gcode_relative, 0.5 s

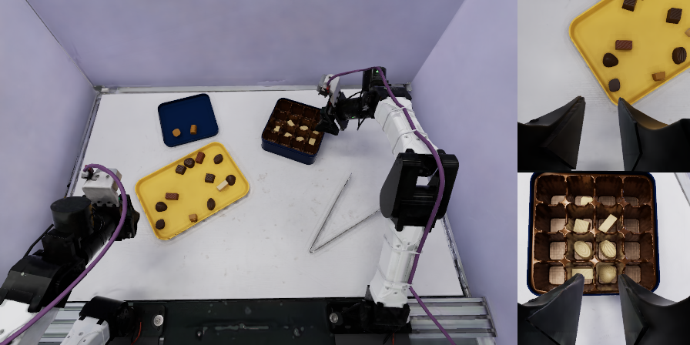R 533 -227 105, 34 73 -59, 92 -39 5, 39. L 232 275 164, 76 -3 -65, -5 -100 -1, 36. Camera 25 -43 803, 44 1 -90, -1 -100 -1

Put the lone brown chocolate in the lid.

T1 G91 G1 X-125.2 Y-1.8 Z41.5 A7.8 B0.4 C-16.2 S38.6
T2 G91 G1 X13.9 Y-102.7 Z-62.6 A-0.4 B6.0 C1.3 S36.9
